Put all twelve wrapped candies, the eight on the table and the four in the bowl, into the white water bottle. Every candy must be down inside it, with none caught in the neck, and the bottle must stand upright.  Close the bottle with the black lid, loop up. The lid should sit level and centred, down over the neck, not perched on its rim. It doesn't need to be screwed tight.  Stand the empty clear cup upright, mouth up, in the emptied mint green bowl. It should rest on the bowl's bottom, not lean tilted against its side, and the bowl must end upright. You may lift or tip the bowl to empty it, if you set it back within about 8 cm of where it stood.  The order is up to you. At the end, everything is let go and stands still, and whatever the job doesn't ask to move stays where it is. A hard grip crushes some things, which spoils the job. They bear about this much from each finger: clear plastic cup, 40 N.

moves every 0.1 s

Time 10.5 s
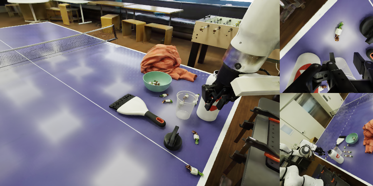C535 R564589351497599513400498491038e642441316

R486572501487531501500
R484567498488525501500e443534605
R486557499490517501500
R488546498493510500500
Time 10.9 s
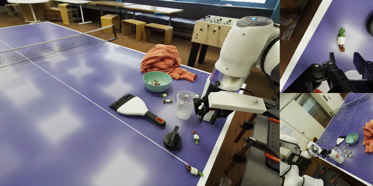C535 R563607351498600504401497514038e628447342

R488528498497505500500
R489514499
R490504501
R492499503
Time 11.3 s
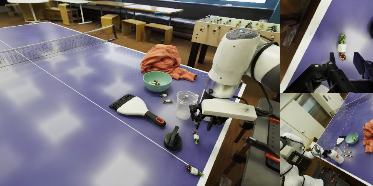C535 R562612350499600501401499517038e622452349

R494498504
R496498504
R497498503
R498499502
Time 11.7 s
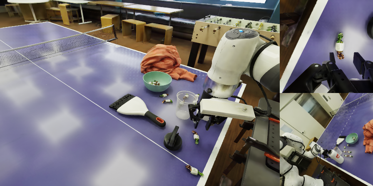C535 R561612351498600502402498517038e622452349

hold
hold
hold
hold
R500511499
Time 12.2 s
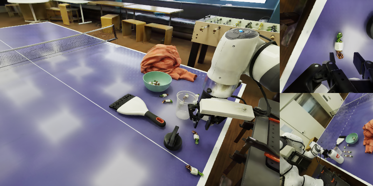C535 R561612351498600502402498517038e622452348

R500523498
R499534497500500500500
R498542496
R497541496
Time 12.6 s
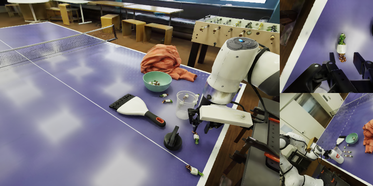C535 R561619351497600504401497517038e616456350

R496537498
R496526499
R496516499
R496509499
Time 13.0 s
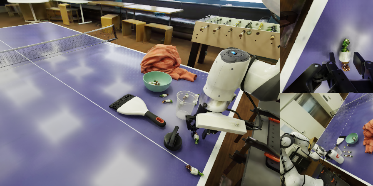C535 R561626351498600504402498517038e609461352

R497504499
R498503499
R499503499
R499503498
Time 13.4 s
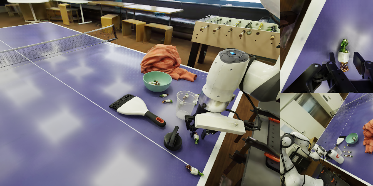C535 R560626351498600503402497517038e609462352

R500503498
R500502499
R500501500500500500461
R500500500500500500461
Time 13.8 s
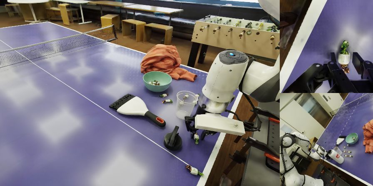C535 R560627351498600503402497517030e608462353

R500499500501500500464
R500499500501500500475
R500499500500500500483
R500499500500500500483
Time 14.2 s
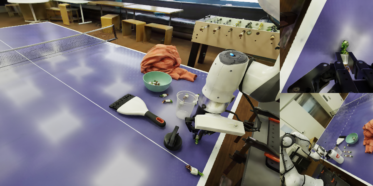C535 R560627351498600503402497517017e609462353

R500499500500500500483
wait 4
R501487500
R501474500
R504450502
R511429505
R521411513
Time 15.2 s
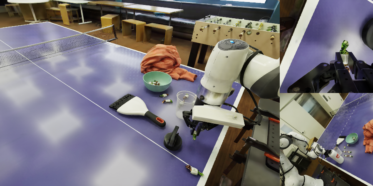C535 R556619349496600500402496520017e615458352

R530402519503498497490
R540400526504497496490e582448367
R546399530504497495490e579464353
R548395535503496495490e578479354
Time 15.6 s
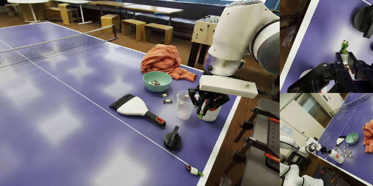C535 R559594356498600499402498521017e635444331

R547388537502496497490e577492364
R545389542502496499490e571502385
R543399544502496501490
R544432548500497500490
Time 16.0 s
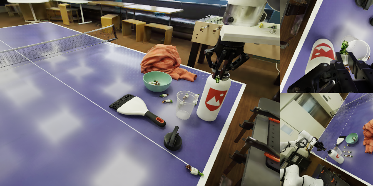C535 R571564370499600503402499520017e651442303

R545461551498497500490
R538498544496497499490
R532523538496497498490
R520534523496497497490
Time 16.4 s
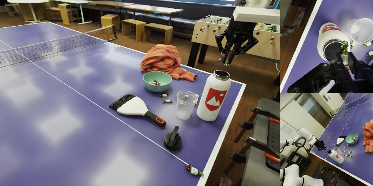C535 R581559383498600502402498520017e654442300

R511537513497497498490
R505528505498497498490
R504518503499497499490
R504509502499497499490
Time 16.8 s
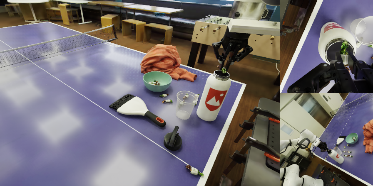C535 R582566385499600500402499520017e651441307

R505504502500497499490
R505503502500497499490
R505503502500497499490
R505503502
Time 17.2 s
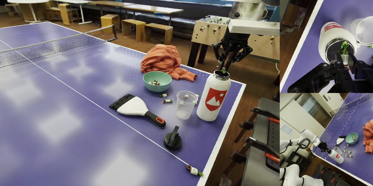C535 R582566386499600500402499518017e650441307

R504503501
R502502500
hold
hold
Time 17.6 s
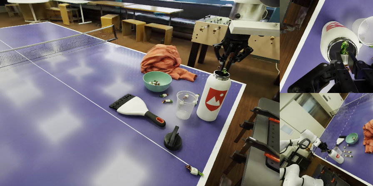C535 R583567386500600500401500517017e650441307

hold
hold
hold
hold
R500500500500501500525
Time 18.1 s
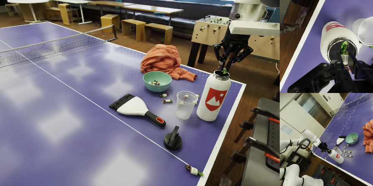C535 R583567386500600500401500517017e650441307

R500500500500500500525
R500500500500500500525
R500500500500500500516
R500500500500500500506
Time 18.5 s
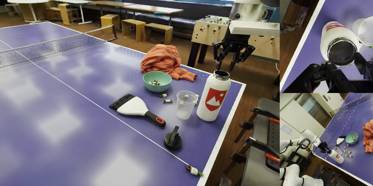C535 R583567386500600500401500517042e650441307

hold
hold
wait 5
R500491504
R500481509500499500500
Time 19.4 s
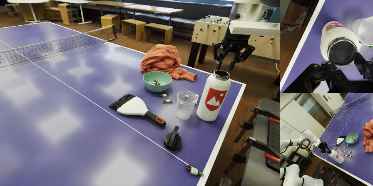C535 R583567386500600500401500517041e650441308

R501481521499490501500
R503482531497480502500
R505492537496469502500
R504502540494462503500
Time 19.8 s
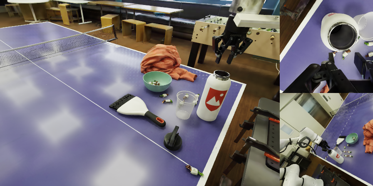C535 R585563394498600501400498497041e650441311

R501511538493458503500
R499515537493456504500
R497517536494455505500
R496517535495454507500
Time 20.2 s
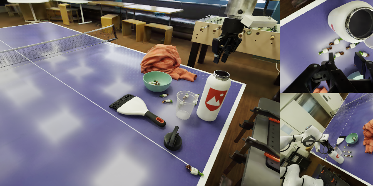C535 R586567404495600494411493454041e648440323

R495516533496455508500
R494516531496456508500
R493515527496459509500
R492514523496463509500
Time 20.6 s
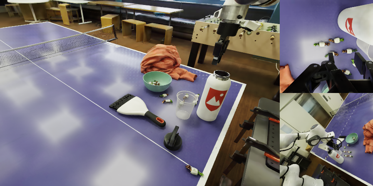C535 R587572412493599489440488421041e645442334

R491516519497464510500
R491517516497464510500
R490520513497462511500
R489524511498460513500
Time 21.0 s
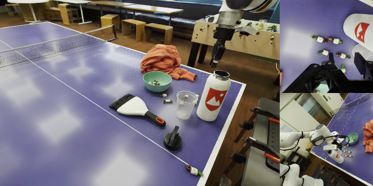C535 R587578415491598484475482405041e643444343

R488527509498458514500
R487529507499457515500
R486530504500457515500
R484530502500457516500
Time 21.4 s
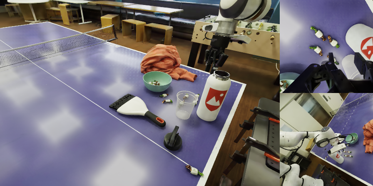C535 R586588416488597479521482404041e641448351

R483531500500458517500
R482533499500458518500
R482535498501459518500
R482537496502460518500
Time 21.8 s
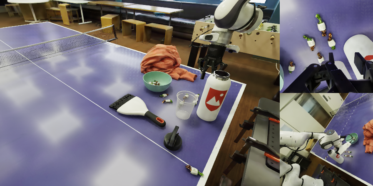C535 R584598414485595474562488422041e640452360

R481538495501466516500
R481537494501472515500
R483533495500482511500
R484528496500491507500e492518521
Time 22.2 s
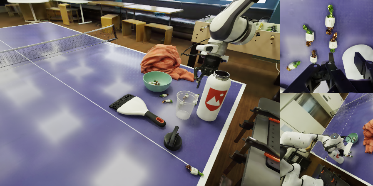C535 R581609411482594470582497442041e639458369

R487517499500496504500e492512513
R489507501500499503500
R491500503
R492497504
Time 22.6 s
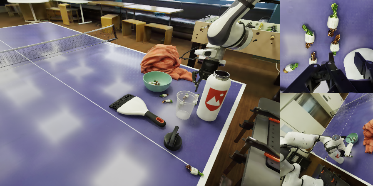C535 R580613410481593469583498444041e638461372

R493497504
R493497503
R495498502
R498499501
